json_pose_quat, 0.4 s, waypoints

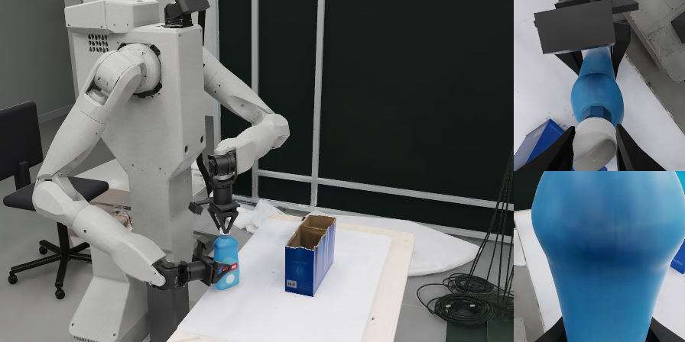R 333 -208 74, 49 85 -18, 87 -50 1, 42. L 333 -207 203, 0 0 -100, -78 63 0, 31. Camera 986 -1642 965, -33 88 -34, 94 35 0
{"right": {"position": [0.333, -0.208, 0.074], "rotation": [0.318, -0.662, -0.388, -0.556], "gripper": 0.042}, "left": {"position": [0.333, -0.207, 0.203], "rotation": [0.000, -0.430, 0.903, -0.001], "gripper": 0.031}}

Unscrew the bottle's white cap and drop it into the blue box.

{"right": {"position": [0.335, -0.210, 0.076], "rotation": [0.319, -0.662, -0.389, -0.556], "gripper": 0.032}, "left": {"position": [0.333, -0.206, 0.208], "rotation": [-0.001, -0.427, 0.904, -0.001], "gripper": 0.021}}
